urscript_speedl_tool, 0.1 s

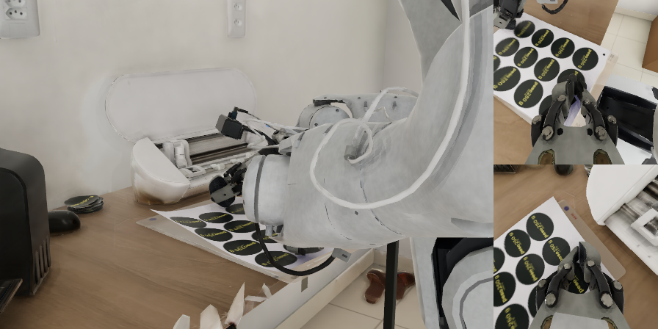R -59 284 921, -84 52 -17, -21 -1 98, 0. L 94 285 725, 17 52 84, 98 3 -22, 0. Camera 310, 0 23 97, 100 0 0

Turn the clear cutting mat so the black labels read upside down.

speedl(in_tool([0.029, -0.021, 0.049, 0.00, 0.00, 0.00]), a=5) # right
rq_move(255) # right
speedl(in_tool([-0.002, -0.007, -0.003, 0.00, 0.00, 0.00]), a=5) # left
rq_move(255) # left
